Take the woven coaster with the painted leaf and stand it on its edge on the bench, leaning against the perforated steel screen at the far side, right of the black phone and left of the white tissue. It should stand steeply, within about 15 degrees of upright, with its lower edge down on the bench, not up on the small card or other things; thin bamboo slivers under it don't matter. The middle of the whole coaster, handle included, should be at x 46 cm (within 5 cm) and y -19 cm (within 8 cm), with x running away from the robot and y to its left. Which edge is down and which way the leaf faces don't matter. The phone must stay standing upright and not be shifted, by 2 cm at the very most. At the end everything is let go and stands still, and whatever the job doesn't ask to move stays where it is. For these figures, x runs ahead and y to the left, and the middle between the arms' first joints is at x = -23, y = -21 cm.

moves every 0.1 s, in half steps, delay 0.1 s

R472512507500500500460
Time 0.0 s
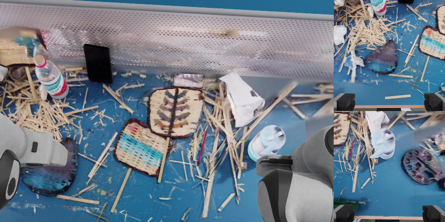C571 R573740291501600500600499493078e563653177 L420739301501600501600500492079e410654185

R447522515500502500460
R421534523500504500467
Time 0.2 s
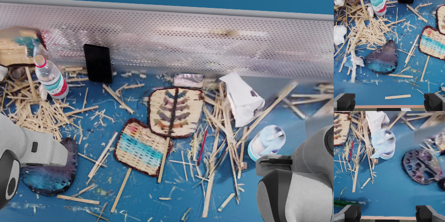C571 R573740292501600500600499494052e563653177 L420739301501600501600500492078e410654185

R425536519498504502489
R423546521498504502508
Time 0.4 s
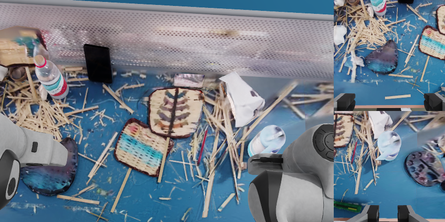C571 R567741293501600501600499494025e563653178 L420739301501600501600500492078e410654185

R423550523497506504500
R416552526497506504500
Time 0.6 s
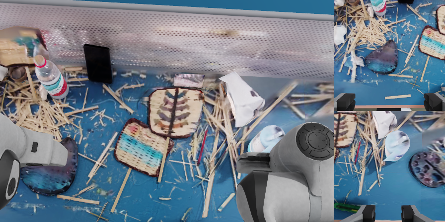C571 R562743294502600501600498494030e563652181 L420739301501600501600500492078e410654185

R429546520497506504500
R427548522495506503500
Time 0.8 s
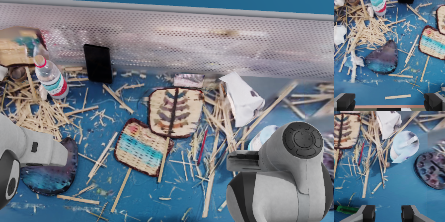C571 R557746296502600501600499493030e563651184 L420739301501600501600500492078e410654185

R423548523497508504500
R414550527497508504500
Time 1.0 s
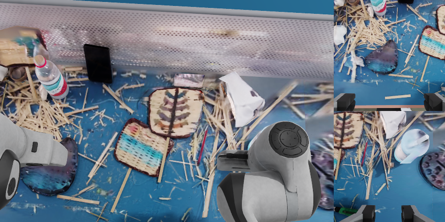C571 R552749297501600501600499493030e563650188 L420739301501600501600500492078e410654185

R428542526497506504500
R426546526495506503500
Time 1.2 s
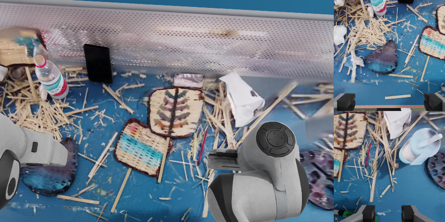C571 R547752298501600502600499491030e562649191 L420739301501600501600500492078e410654185

R424550527495506503500
R416556530495508503500
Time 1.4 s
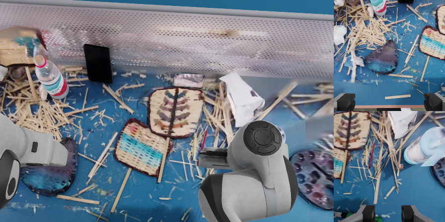C571 R542755300502600502600499491030e562648195 L420739301501600501600500492078e410654185

R428550526495506503500
R424554525495506503500
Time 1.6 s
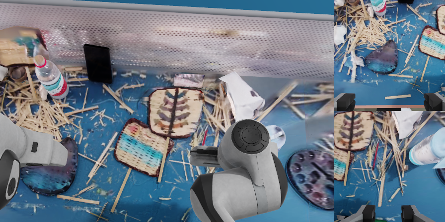C571 R537758301502600502600498490030e561647200 L420739301501600501600500492078e410654185

R424558527495508503500
R420564528497508504500
